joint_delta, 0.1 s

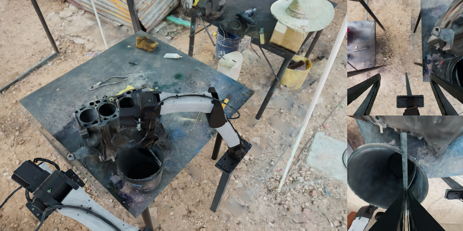R joints 50 118 127 -93 -4 61, 246 8 204, 1 11 -99, -17 -98 -11, 6. L joints 12 78 99 -84 6 10, 281 352 308, 47 0 -88, 0 -100 0, 98. Camera -174 332 1052, 41 -47 -78, -75 -66 0

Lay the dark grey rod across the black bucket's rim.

R507493500501497514494
